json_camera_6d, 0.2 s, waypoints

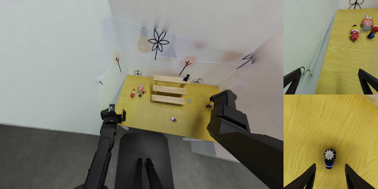R 604 80 664, 24 42 87, 28 83 -48, 52. L -179 107 546, -10 -43 89, 99 6 14, 99. Base. Camera 676, 0 -50 -86
{"right": {"position": [0.604, 0.080, 0.664], "rotation": [0.929, -0.361, -0.085, 0.280, 0.833, -0.477], "gripper": 0.052}, "left": {"position": [-0.179, 0.107, 0.546], "rotation": [0.111, -0.899, -0.424, 0.988, 0.055, 0.142], "gripper": 0.099}, "base": [0.000, 0.000, 0.000]}

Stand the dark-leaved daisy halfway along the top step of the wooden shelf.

{"right": {"position": [0.605, 0.076, 0.674], "rotation": [0.929, -0.358, -0.091, 0.276, 0.837, -0.472], "gripper": 0.052}, "left": {"position": [-0.179, 0.107, 0.546], "rotation": [0.110, -0.899, -0.424, 0.988, 0.055, 0.141], "gripper": 0.099}, "base": [0.000, 0.000, 0.000]}
